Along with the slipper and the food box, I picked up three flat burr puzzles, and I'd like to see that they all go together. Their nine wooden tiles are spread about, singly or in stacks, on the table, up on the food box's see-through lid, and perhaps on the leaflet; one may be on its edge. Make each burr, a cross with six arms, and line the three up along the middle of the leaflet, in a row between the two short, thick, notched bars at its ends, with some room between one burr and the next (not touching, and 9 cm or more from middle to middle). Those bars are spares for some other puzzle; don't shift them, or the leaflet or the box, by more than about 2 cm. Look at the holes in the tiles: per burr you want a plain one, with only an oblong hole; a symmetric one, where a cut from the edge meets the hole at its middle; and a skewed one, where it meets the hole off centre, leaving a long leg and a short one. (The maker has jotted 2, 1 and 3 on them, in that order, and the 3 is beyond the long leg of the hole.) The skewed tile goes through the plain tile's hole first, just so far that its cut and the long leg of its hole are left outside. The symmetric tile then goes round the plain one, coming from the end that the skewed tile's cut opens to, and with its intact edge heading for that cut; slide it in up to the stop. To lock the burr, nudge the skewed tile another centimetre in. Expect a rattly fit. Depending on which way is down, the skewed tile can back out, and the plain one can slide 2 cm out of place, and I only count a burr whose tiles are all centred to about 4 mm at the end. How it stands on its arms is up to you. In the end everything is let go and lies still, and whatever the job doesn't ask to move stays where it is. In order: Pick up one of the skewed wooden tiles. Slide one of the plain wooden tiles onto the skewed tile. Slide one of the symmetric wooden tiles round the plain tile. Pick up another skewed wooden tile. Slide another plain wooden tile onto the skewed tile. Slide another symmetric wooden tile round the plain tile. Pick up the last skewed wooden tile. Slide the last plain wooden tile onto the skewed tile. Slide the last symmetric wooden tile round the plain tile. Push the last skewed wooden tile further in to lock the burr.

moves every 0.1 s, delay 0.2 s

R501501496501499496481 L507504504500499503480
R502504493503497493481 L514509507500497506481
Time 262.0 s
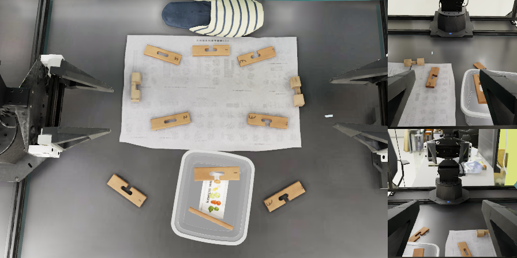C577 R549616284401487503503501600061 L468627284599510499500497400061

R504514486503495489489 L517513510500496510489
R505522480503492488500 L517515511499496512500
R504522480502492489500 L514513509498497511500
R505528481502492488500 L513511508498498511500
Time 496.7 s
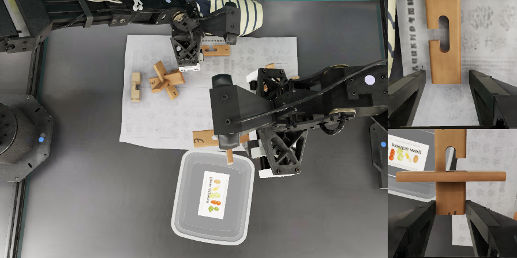C577 R519640277463593495491501600027 L499699341518598508502507400039

L500500500500500500460
L500499501501500500460
L500499501501500500473
L500499500500500499473
L500499500500500499473
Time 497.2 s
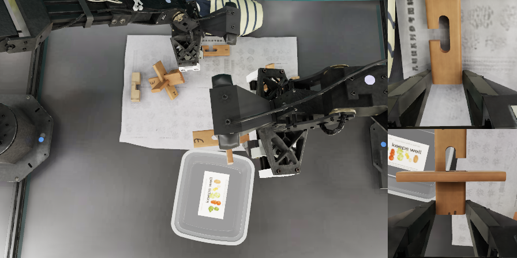C577 R519640277463593495491501600027 L499699341518598508501508400027

hold
hold
hold
hold
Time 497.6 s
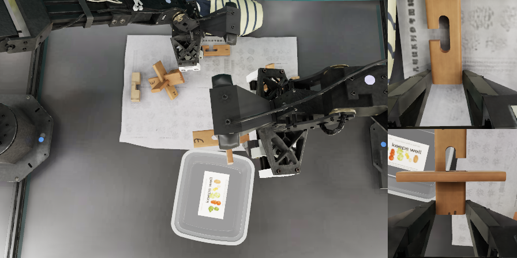C577 R519640277463593495491501600027 L499699341518598508501508400027

hold
L500495500
L501491500
L504483499497500500490
L509476498496500499490
L515476491496500498490
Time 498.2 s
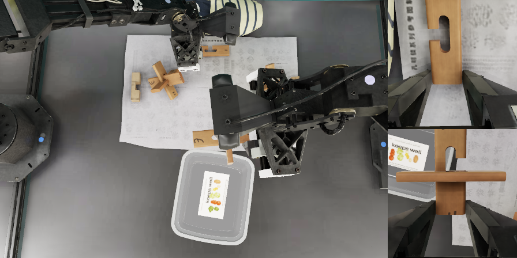C577 R519640277463593495491501600027 L498699340516598506501506400027

L517481486496499497490
L516486485497500497490
L514492485
L512496488
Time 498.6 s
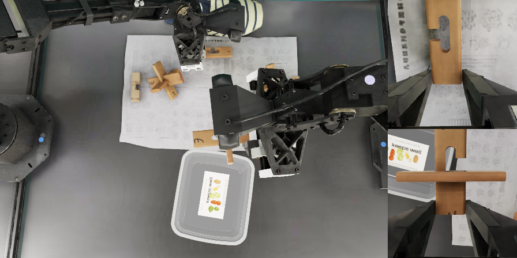C577 R519640277463593495491501600027 L501695337516599501501501400027

L511498490
L509500491
L507500494
L504502496
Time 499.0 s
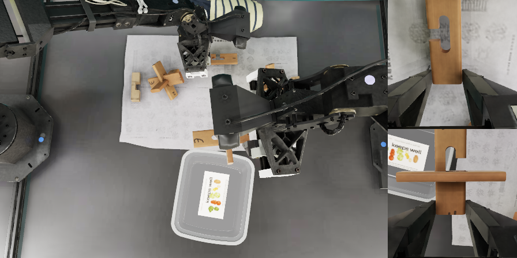C577 R519640277463593495491501600027 L503695333518598500501500400027

L503506497
L502508496
L503510496
L501509497
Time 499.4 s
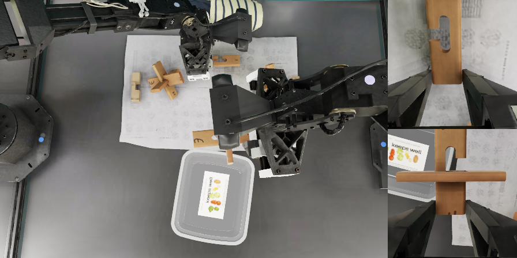C577 R519640277463593495491501600027 L505695332519598501501500400027

L501506497
L500505498
L501504497
L501504497
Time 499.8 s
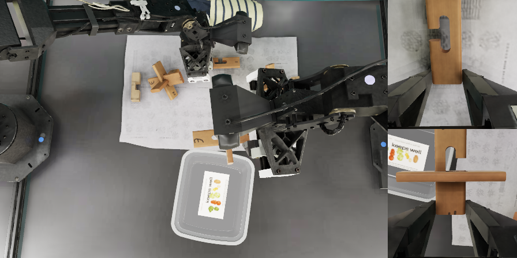C577 R519640277463593495491501600027 L505697332519598501501501400027

L501504497
L502502498
hold
hold
hold
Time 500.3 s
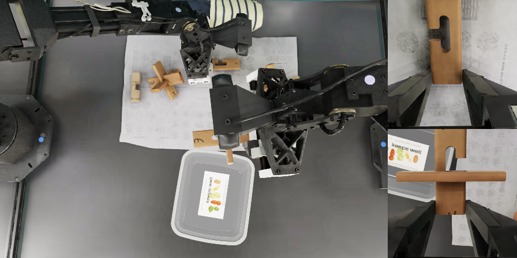C577 R519640277463593495491501600027 L505698331519598500501500400027

hold
hold
L502499501
hold
L501498501
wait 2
L500502500
L500503501
L500504501
L500504501
L499503500
L500502500
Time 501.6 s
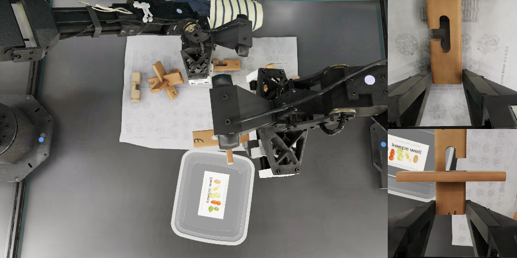C577 R519640277463593495491501600027 L505698331519598500501500400027

L500501500
hold
L499502500
L499502500
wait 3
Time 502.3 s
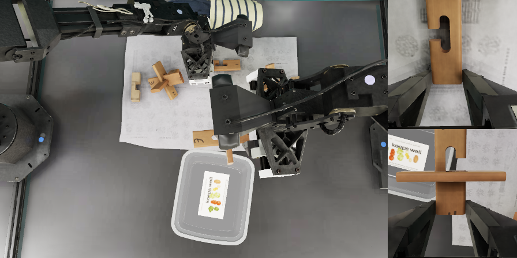C577 R519640277463593495491501600027 L505699331519598501501500400027

L499501499
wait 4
L499501500500500501515
L499501500500500501515
L499500499500500501513
hold
hold
hold
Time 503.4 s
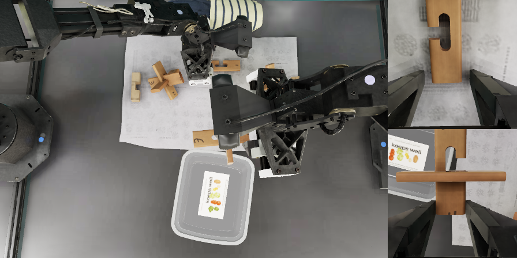C577 R519640277463593495491501600027 L505699331518598500501500400041

L502499500
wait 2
L505498500500500504500
L508497502500500508500
L507497501500500508500
L508498501500500507500
L508499501500501508500
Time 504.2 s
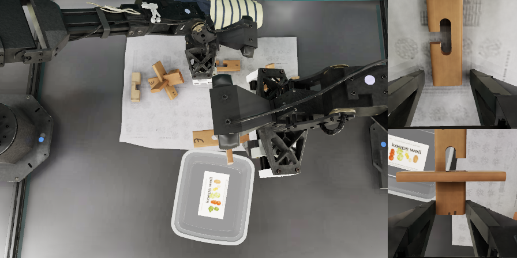C577 R519640277463593495491501600027 L506699331512599500502500400041

L509500502500500509500
L508500501500500508500
L506500500500501504500
L503501501
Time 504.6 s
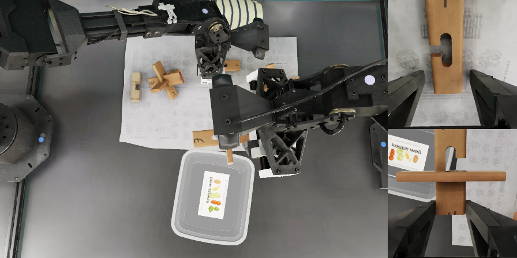C577 R519640277463593495491501600027 L508699331501600500501500400041

L502500502
hold
hold
hold
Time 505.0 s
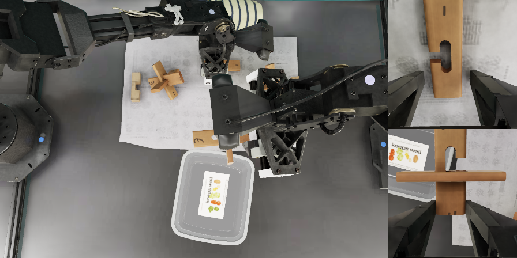C577 R519640277463593495491501600027 L509700331499600500501500400041

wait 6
L500500500501500500460
L500500500500500500460
L500501500500499500473
L500500499500499500473
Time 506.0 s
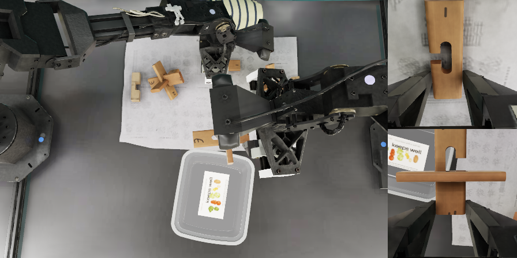C577 R519640277463593495491501600027 L509700332499600500501500400027

L500500499500500500473
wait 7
L500495500
L499492500
L500481500
L501471500
L503470500496503493490
L506471500493507486490
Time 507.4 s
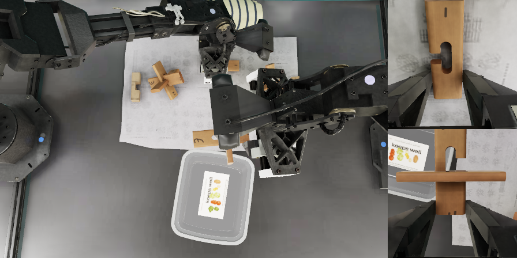C577 R519640277463593495491501600027 L508698331496600499501499400027

L504474500490508483490
L501478500489508483490
L500477497488508483490
L502476493487508483490
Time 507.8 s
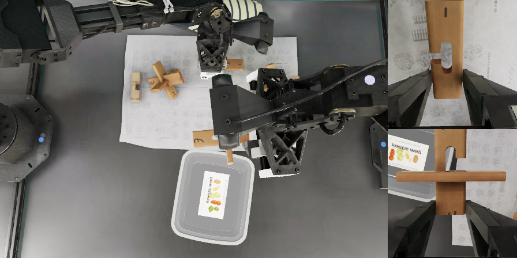C577 R519640277463593495491501600027 L510692329509599489491490401027

L503475491487508483490
L502475490487508483490
L502473489488508483490
L503473487488508484490
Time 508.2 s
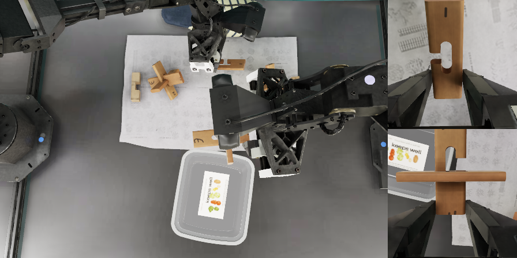C577 R519640277463593495491501600027 L511686325527591469474476406027

L503472486487508483490
L503472484487509483490
L502471484487509484490
L503471483487509484490
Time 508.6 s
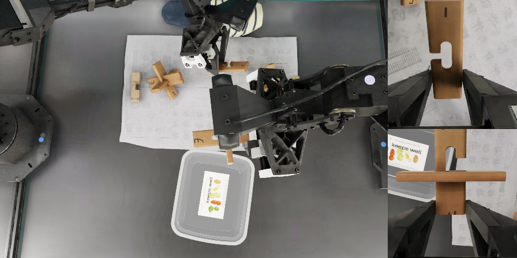C577 R519640277463593495491501600027 L513680321538581455461470413027

L502470481487509483490
L502470481486509483490
L502471482486509483490
L502472482486509483490
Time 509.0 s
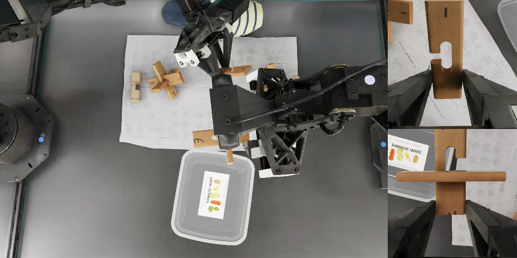C577 R519640277463593495491501600027 L514672314545565439445466424027

L502475481486509484490
L502478481486509485490
L502481481485509485490
L502481481485510485490
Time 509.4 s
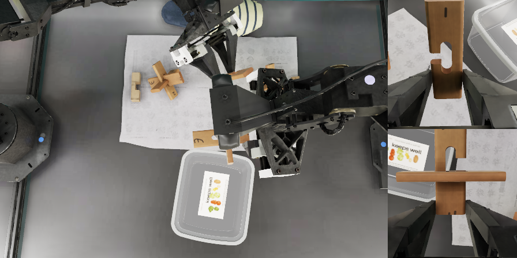C577 R519640277463593495491501600027 L515662308548545425430468436027

L503482480485510484490
L504480479486511483490
L504481480487511483490
L504481480486511483490
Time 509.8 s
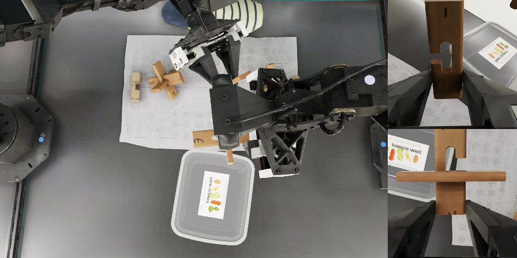C577 R519640277463593495491501600027 L516656301545521413417473451027

L503483483486510483490
L503484484486510483490
L502487488488509486490
L501489490490507488490
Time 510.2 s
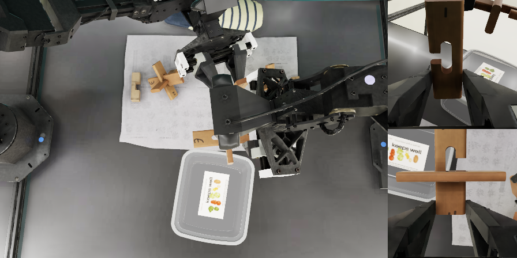C577 R519640277463593495491501600027 L517651295537502407409481464027

L501490492491506488490
L501492495493505490490
L500494495493505491490
L500494495493505491490
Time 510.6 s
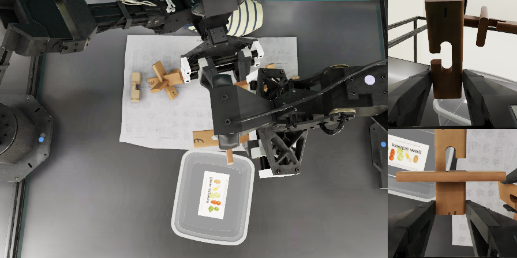C577 R519640277463593495491501600027 L517649292528488405404490473027

L500495496494504493490
L500495498496502495490
L500495500498500497490
L500496501
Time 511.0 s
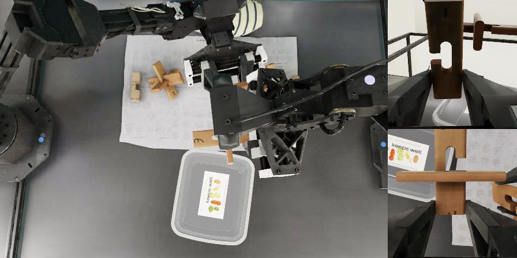C577 R519640277463593495491501600027 L518648290522479405402495478027

L499497501
L499496501
L499497501
hold
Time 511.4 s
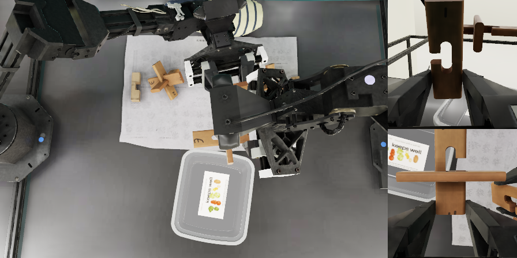C577 R519640277463593495491501600027 L518647290522478405403496478027

hold
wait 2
L493500499
L487499498500501499490
L483498497
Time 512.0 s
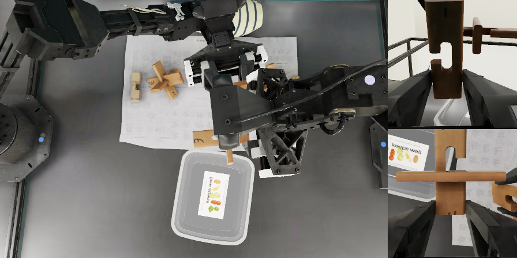C577 R519640277463593495491501600027 L517647290522478405402497478027

L483493498
L486493500
L490493499
L491494497
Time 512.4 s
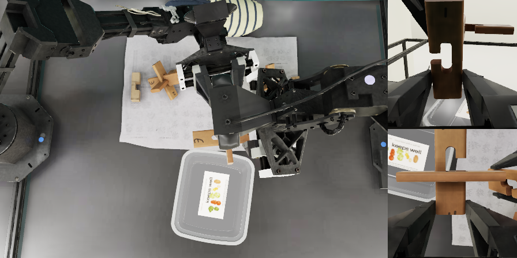C577 R519640277463593495491501600027 L513648288521477405402497479027

L492494496
L495494495
L498495493
L499494493
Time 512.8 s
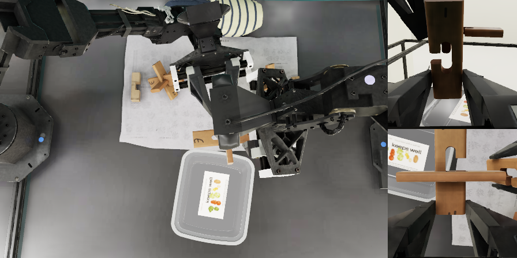C577 R519640277463593495491501600027 L511647288521477405402497479027

L500494492
L499494495
L499495497
L499495498
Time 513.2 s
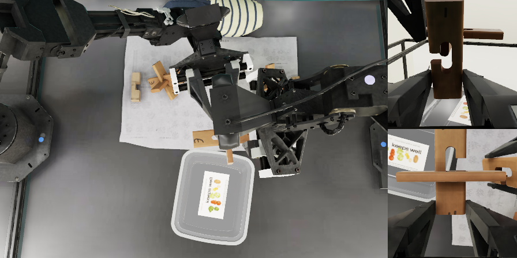C577 R519640277463593495491501600027 L511647286521477405402497479027

L499496499
L498495499
L499496499
L499498499
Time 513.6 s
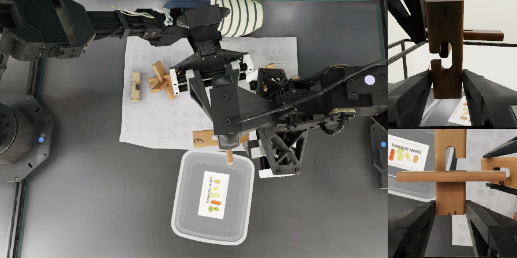C577 R519640277463593495491501600027 L510646286521478405402498479027

hold
hold
hold
L502500500
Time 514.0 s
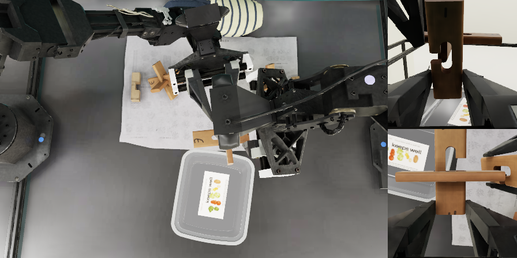C577 R519640277463593495491501600027 L510646285522478405402498478027

L502499500
L503499500
L505498500
L505498500499501501490
L506499500
L506499500
L506501499
L506502500500500502490
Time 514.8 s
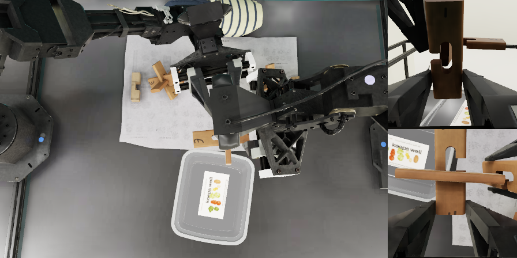C577 R519640277463593495491501600027 L512644286522478405402497479027

L507502499
L505499499500506500490
L503498499499511498490
L502497499499514497490
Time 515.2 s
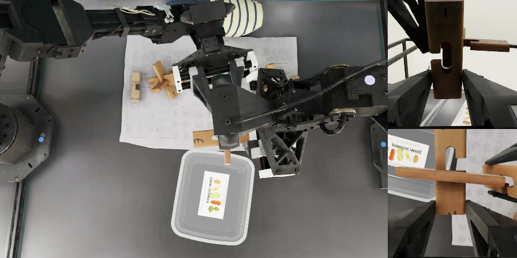C577 R519640277463593495491501600027 L513644286520479404402496480027

L502496498499515496490
L501497498499511497490
L501497498499506498490
L501497497503503498490
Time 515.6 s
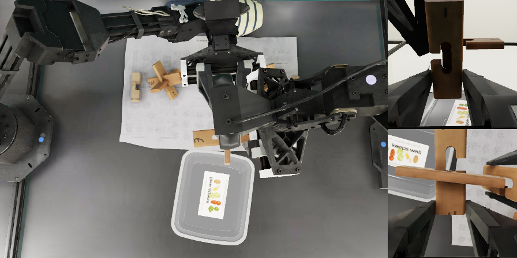C577 R519639277462592495491501600027 L512643286505479402400499496027

L501498497506503498490
L501499495509503498490
L501500495511503498490
L500501494513503498490
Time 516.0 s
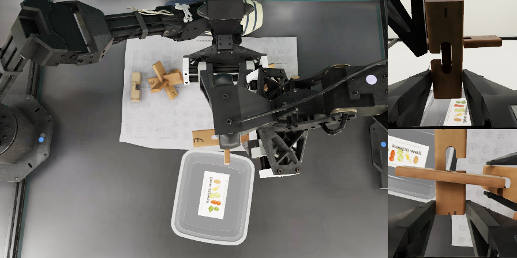C577 R519639277462592495491501600027 L512644285502483402400500498027

L500501496513503498490
L498501496509500500490
L496501495504498502490
L495500494502497503490
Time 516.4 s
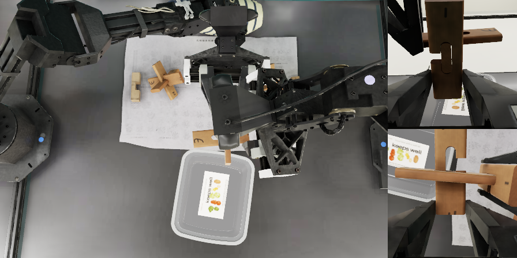C577 R519640277463593495491501600027 L512645283499497400400501501027

L495501496501495502490
L495501496500494501490
L497501498500496501490
hold
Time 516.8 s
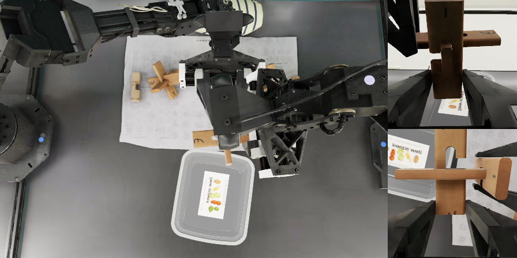C577 R519640277463593495491501600027 L510645281504498400400498496027

hold
hold
hold
hold
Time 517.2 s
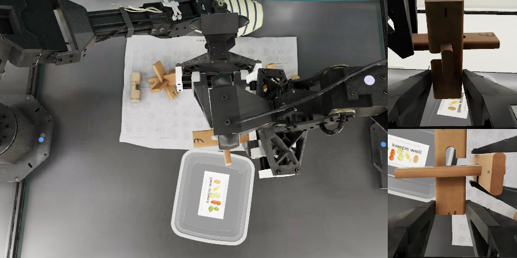C577 R519640277463593495491501600027 L510645281505498400400497495027

L501501498
L501501495
L501500495
L501500492
L501500490
L501500490
L501500490
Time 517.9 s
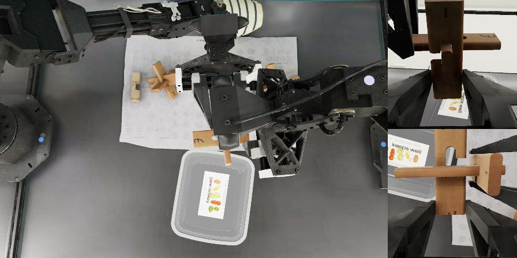C577 R519640277463593495491501600027 L510645280507498400400497494027

L501500490
L501500492
L501500491
L501500490
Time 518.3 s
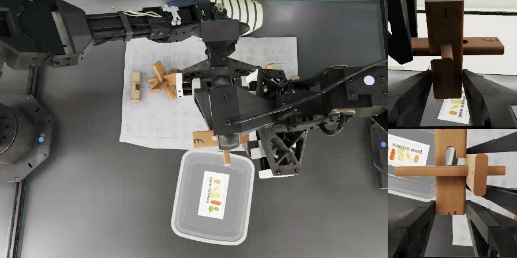C577 R519640277463593495490501600027 L510645278507498400400497494027

L502500490
L501500489
L502500488
R500499502 L502500488
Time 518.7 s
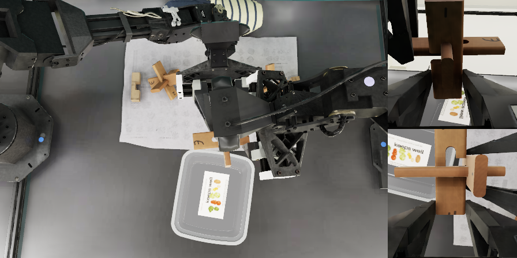C577 R519640276463593495490502599027 L511645277507498400400497493027

R500499502 L502500486
R500499502 L502500484500501500490
R500499502 L501499481500500500490
R500499502 L501500479
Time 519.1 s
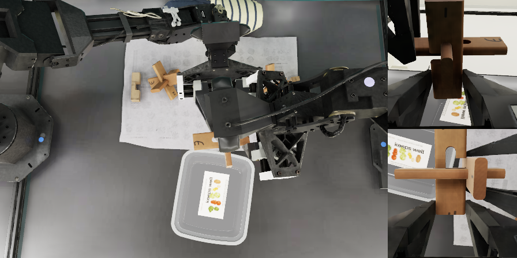C577 R520640276463593495490502599027 L511645277508498400400497492027

R499499503 L500500479500501500490
R499499504 L500500479
L499500486
L499500493
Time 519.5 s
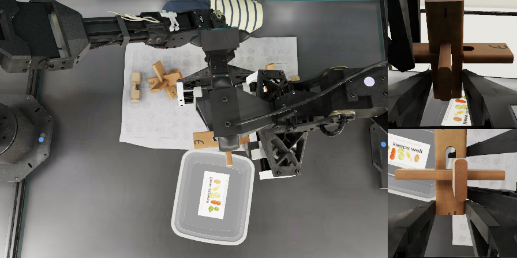C577 R520640277463593495490501600027 L512645274510499401401497490027

L499499493
L500500493
L500500493
L499500493
L499500493
L500500494
L500500494
L500500495
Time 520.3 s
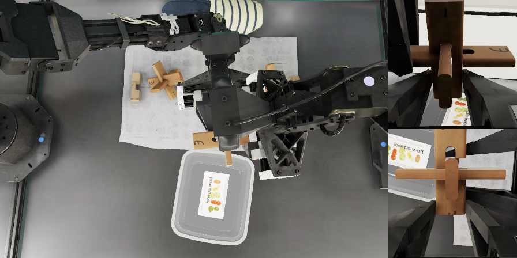C577 R520640276463593495490502599027 L512645273510499401401497490027

L500500496
L500500497
R500500502 L500500497
R500499502 L499500496500501498490
R500499502 L498499496500501497490
R500500502 L496500497
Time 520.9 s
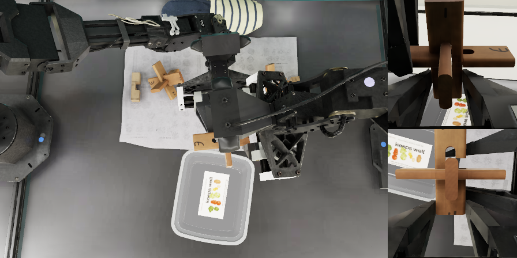C577 R520640276463593495490502599027 L512645272510499400400498490027

R500500502 L495499498
R500500503 L493499501
R499499502 L492500503
R500500503 L492499505
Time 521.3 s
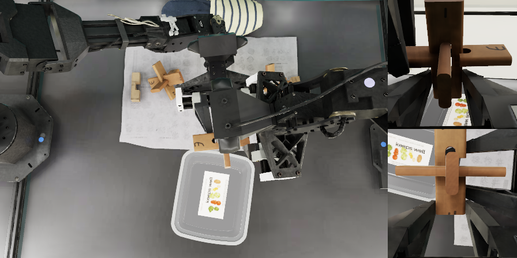C577 R520640276463593494490502599027 L511645272510498400400500490027

R500500503 L492500506
R500500503 L494500507
R500500503 L496500508
R501500503 L498500508
